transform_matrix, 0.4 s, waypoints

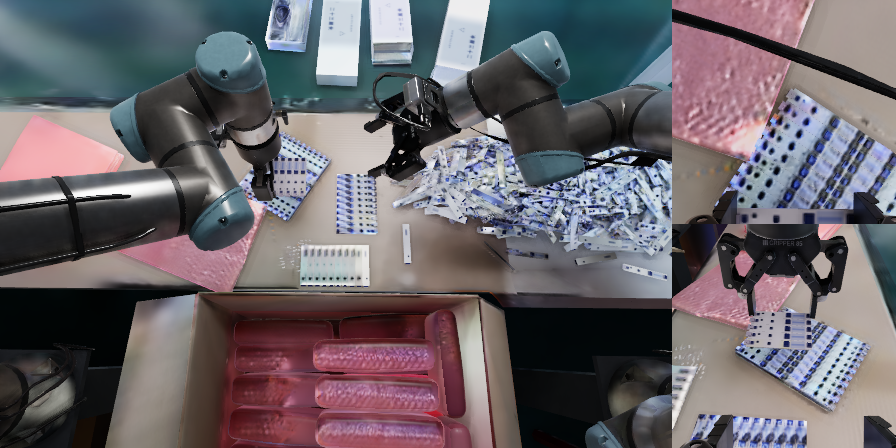R 429 -50 122, -5 71 -70, 100 7 0, 88. L 406 137 67, 0 0 -100, 100 1 0, 79. Camera 73 3 745, 33 1 -94, 1 -100 -1
right matrix: -0.046 0.998 -0.046 0.429 0.703 0.065 0.708 -0.050 0.709 0.000 -0.705 0.122; gripper: 0.088
left matrix: -0.012 1.000 -0.002 0.406 1.000 0.012 -0.003 0.137 -0.003 -0.002 -1.000 0.067; gripper: 0.079

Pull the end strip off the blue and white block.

right matrix: -0.046 0.998 -0.046 0.356 0.702 0.065 0.709 0.108 0.711 0.001 -0.704 0.106
left matrix: -0.051 0.999 -0.002 0.332 0.999 0.051 -0.002 0.271 -0.002 -0.003 -1.000 0.047; gripper: 0.070
